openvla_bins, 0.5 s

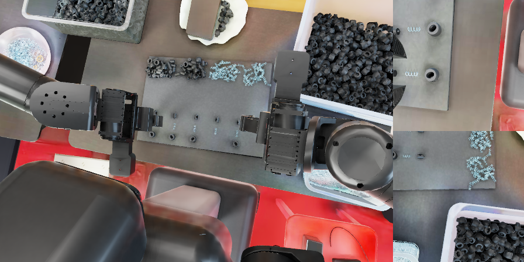R 167 -15 656, 18 -11 98, 98 12 -17, 94. L -121 -27 836, 17 1 99, -98 -9 17, 30. Camera 850, -16 -10 -98

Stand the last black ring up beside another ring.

128 128 128 128 128 128 255 106 131 131 131 127 126 82
